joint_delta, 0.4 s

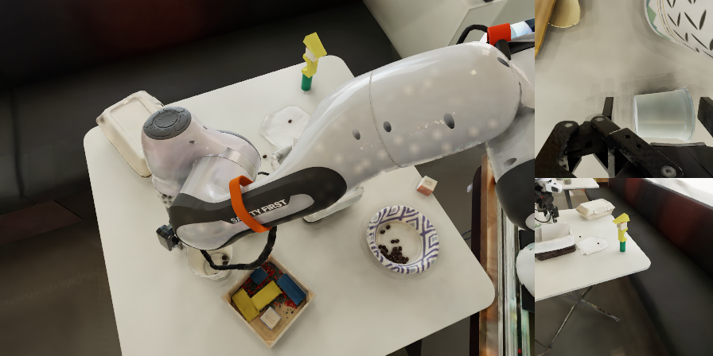R joints 3 55 5 -74 8 132 19, 751 121 25, 4 18 -98, 33 93 18, 78. Camera 518 292 755, 14 -43 -89, -96 -28 -1

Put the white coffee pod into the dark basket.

R506520496522495513504501
